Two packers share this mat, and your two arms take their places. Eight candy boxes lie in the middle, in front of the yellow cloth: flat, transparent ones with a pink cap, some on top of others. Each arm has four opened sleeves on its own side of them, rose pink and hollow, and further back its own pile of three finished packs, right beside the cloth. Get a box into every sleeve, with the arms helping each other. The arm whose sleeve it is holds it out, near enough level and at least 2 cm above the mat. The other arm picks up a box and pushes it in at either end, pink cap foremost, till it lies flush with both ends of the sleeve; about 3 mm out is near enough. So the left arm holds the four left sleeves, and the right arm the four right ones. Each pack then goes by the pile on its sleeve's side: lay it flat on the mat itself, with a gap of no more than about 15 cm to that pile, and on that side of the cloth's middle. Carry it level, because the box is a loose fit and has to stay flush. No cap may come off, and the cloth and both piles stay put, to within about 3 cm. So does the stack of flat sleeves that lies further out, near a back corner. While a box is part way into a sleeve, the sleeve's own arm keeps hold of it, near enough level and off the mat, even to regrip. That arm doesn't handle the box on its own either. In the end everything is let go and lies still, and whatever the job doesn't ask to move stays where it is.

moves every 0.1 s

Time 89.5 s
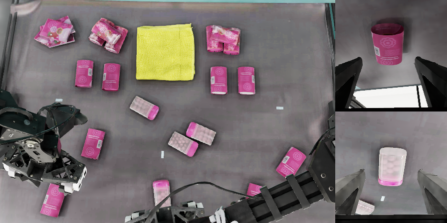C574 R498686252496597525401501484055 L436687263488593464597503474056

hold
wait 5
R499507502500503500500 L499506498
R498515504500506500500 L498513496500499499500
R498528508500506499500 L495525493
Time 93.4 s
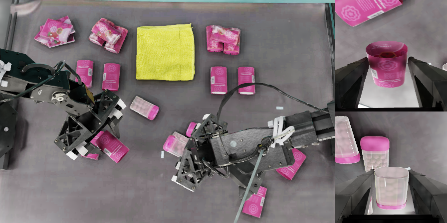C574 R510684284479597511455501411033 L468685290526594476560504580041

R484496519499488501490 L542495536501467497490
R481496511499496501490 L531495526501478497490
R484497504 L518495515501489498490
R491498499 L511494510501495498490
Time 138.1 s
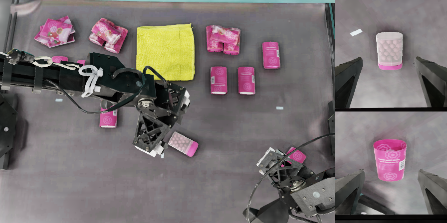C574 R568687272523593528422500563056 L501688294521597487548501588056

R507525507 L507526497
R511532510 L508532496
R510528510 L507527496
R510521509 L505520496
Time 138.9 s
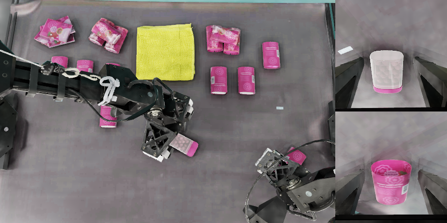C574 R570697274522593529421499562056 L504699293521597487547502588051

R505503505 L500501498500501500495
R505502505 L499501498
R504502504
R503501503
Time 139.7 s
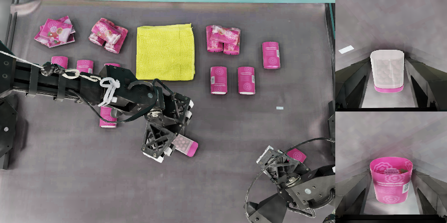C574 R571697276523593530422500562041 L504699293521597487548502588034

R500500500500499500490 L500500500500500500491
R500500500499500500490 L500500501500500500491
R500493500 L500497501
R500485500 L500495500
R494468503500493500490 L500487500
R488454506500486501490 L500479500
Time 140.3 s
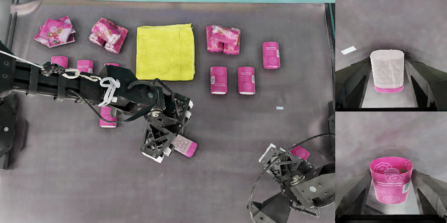C574 R571691277523592531419501558041 L503698292519597487548503588034

R473461514499472502490 L500467503500499499490
R463474521499461502490 L501458505500498498490
R457487524499455502490 L495460518501494498490
R455492524499453503490 L488465529501491498490
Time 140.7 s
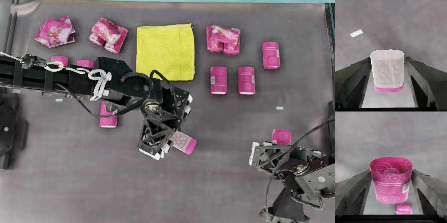C574 R561684285508593537401503513041 L502688294519597487547503588034

R455494525499453503490 L482477540501487498490
R456495526499453503490 L477488546500486499490
R458497527500453503490 L476494543500487500490
R459497526499453503490 L477495539500487500490
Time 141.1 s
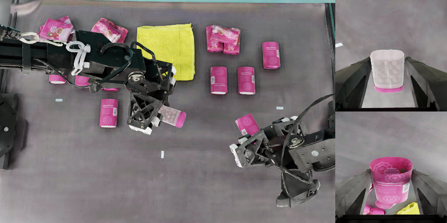C574 R546684294485593533412503453041 L495685307521597490534502594034

R459497526499453503490 L488495530501489499490
R459496526499454503490 L498496522501491499490
R463497524499459503490 L508497512500495499490
R463496521498462503490 L515496504500497499490
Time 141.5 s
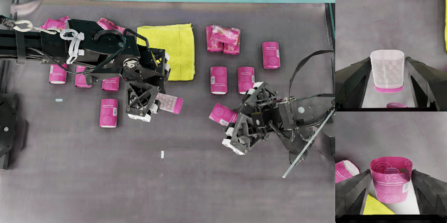C574 R534684303470594518454502411041 L494684313522597492526501596034

R469495515498474503490 L515498502
R476495511498484504490 L512499500
R484494503499492503490 L507500499
R489494501499497503490 L504499499
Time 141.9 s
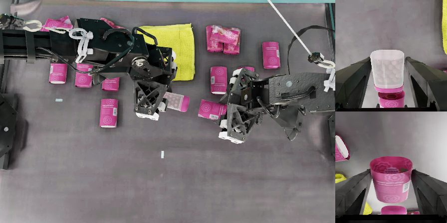C574 R528684307466594510473500404041 L498684314522597493525501597034

R492495500
R492495501
R492494500
R493495501
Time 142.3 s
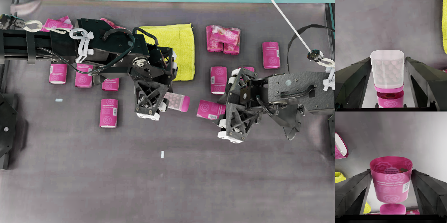C574 R527684307465593509474500404041 L498684314522597493525501597034

R494496500
R497498500
R499499500
R499499500
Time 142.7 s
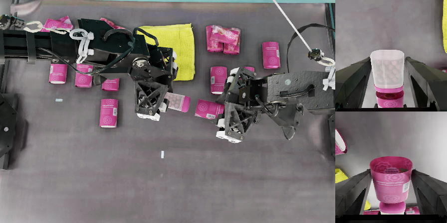C574 R526683307464593509474499403041 L498684314522597493525501597034

hold
hold
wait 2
L503501499
L507500497500499500490
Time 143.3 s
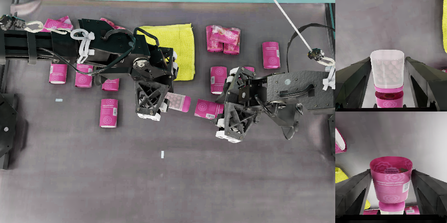C574 R526683307464593509474499403041 L499684314522597493524501597034

L510500496
L510501496
L510500497
L511498497
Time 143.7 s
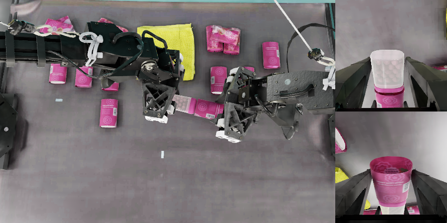C574 R526683307464593509474499403041 L502684312522597493523502597034

L514498496
L517500496
L520500495
L521500495
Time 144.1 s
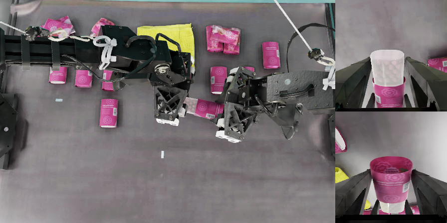C574 R526683307464593509474499404041 L508684311522597493523502597034

L518499496
L515498496
L509498498500500500515
L505498499500500500515
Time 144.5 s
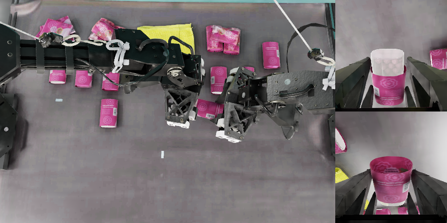C574 R526683307464593509474499404041 L513685310522597493523502597042

L495499502500500500511
L487501505
L479500507
L475494508
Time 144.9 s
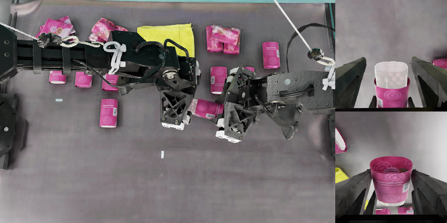C574 R526683307464593509474499404041 L509687310520598493524502597048

L481492510500499498487
L487492509500498498487
L497493503500499499478
L504494499500500499484
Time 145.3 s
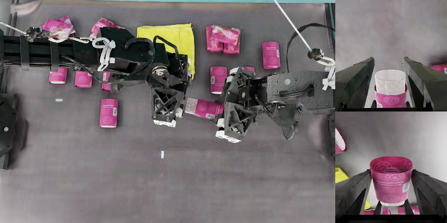C574 R526683307464593509474499404041 L506686311521597493523502597026

L510494498501500499491
L515495498
L516498496
L515499495
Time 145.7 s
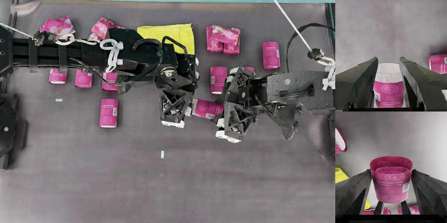C574 R526683307464593509474499404041 L511685310522597494523501597021

L513498496
L511499498
L509498498
L508498498
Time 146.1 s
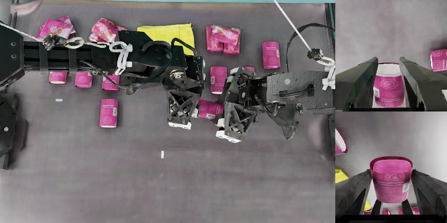C574 R527683307465593509474500404041 L513685310520598494523501597021

L500497499
L494496500
R499499499 L493496500
L495496500
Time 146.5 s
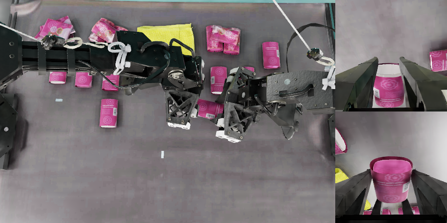C574 R526683307464593509474499404041 L513685310521598494523501597020

L496496501
L496497501
L497497500
L497496500
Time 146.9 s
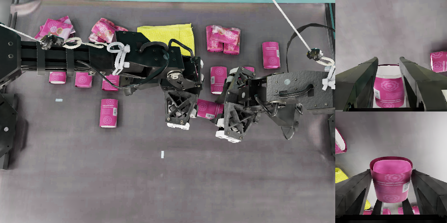C574 R526683307464593509474499404041 L512686310521598494523501597020

L497497501
L499495501
L500496500
R502501500 L500498501
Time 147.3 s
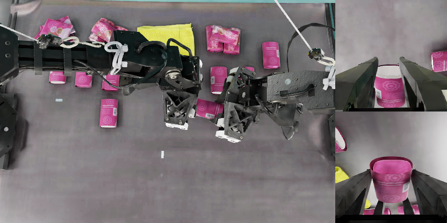C574 R526683307464593509474499404041 L512685309522597494523501597020

hold
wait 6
R505501502500505500490 L494500502
R509500504500510500490 L488500503
R521499509501520500490 L474499499
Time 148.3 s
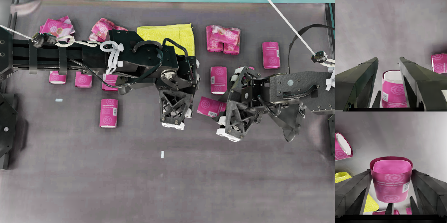C574 R529683308465593512463499407041 L509685309522597494523501597020

R532500512501529500490 L463497493
R542500517501537500490 L452495481499499500508
R547500519502541500490 L447494470499500500508
R550500521502543499490 L444494461500500500511
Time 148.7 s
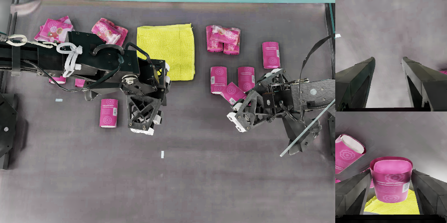C574 R544683314474593527423497436041 L492681304523597494522501598029

R551501521502544498490 L442496458500501501507
R550502520502544498490 L442497459500501501509
R550503520502543498490 L441498461500501501506
R542513517502535498490 L441500462500501502509
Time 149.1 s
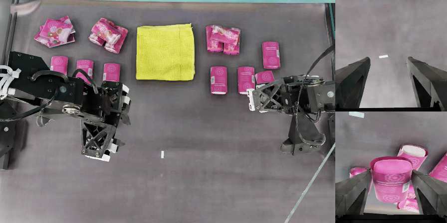C574 R560683320493592538401498485041 L472677291524597494522501598040

R532522514501527498490 L442500462500501502507
R519532507500514498490 L448501466500505502508
R509537503500505498490 L452501469501510502505
R503531501 L464504478501509503500
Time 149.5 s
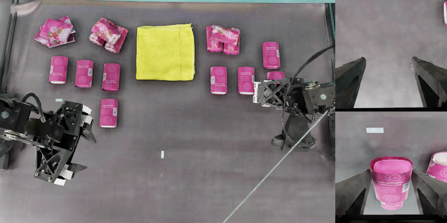C574 R566692322500592539400498504041 L455675279525596492529501596048

R503524501 L475506485501507503500
R503514500 L487508492501503504500
R504508500 L493508496501501504500
R504505500 L496509498501500504500
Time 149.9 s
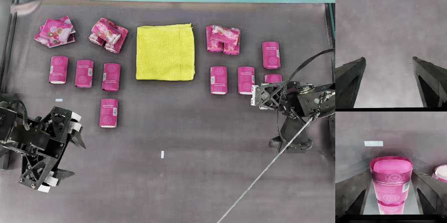C574 R566696322500592539400498503041 L451674277524597491533501595049

R503504500 L497509498501500503500
R504504501 L497509498501500503500
R503504500 L498508498501500503500
R502503500 L498508498501500503500
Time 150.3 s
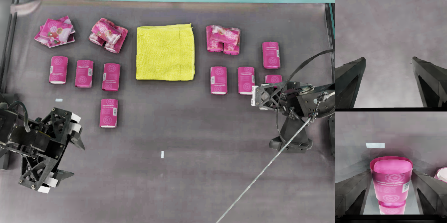C574 R567697322501592539400499503041 L450675277523597491533501595049

R502502500 L499505500
L500502500
hold
hold
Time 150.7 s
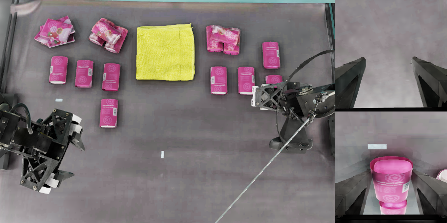C574 R567697322501592539400500503041 L450676277522597492533501595049

hold
hold
R500499501500500499517
R500499501500500499517
R499491500500500500512
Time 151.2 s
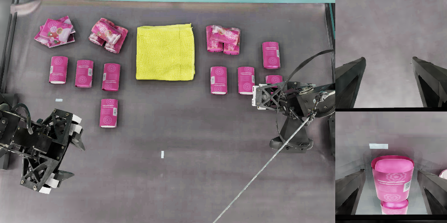C574 R568697322502592539400501503056 L450676277522597492533501595049

R498483500
R494464491
R489449483
R482453458
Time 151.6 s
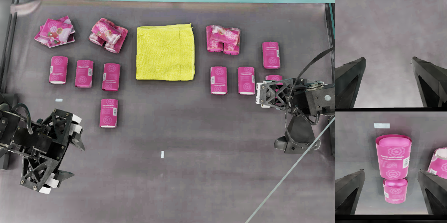C574 R567686319503592540400501504056 L450676277522597492533501595049

R477463438
R475472429
R477475431
R482481448
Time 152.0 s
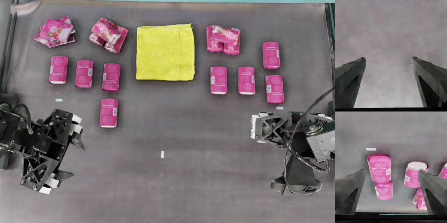C574 R560677297502592540400501503056 L450676277522597492533501595049

R487486464
R491492481
R494495490
R495497494
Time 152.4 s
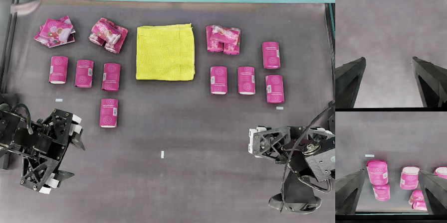C574 R558675292503592540400501504056 L450676277522597492533501595049

R495496495
R495496495
R495497495
R496498496
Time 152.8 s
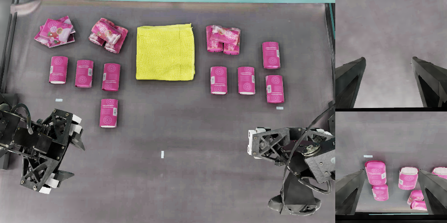C574 R558674291502592540400501503056 L450676277522597492533501595049

R498498498
R499499499
hold
hold
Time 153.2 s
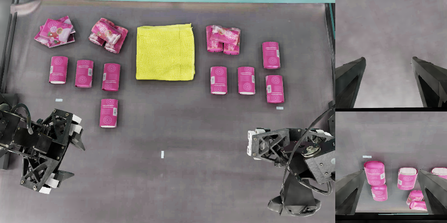C574 R557674291502592540400500503056 L450676277522597492533501595049

hold
hold
hold
hold
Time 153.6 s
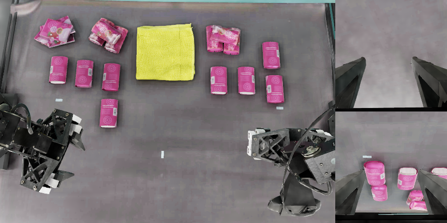C574 R557674291502592539400500503056 L450676277522597492533501595049

hold
hold
hold
hold
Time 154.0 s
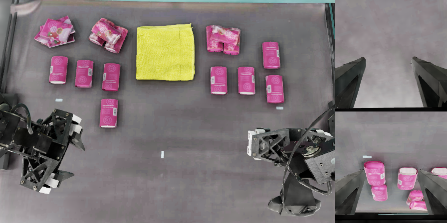C574 R557674291502592539400500503056 L450676277522597492533501595049

done
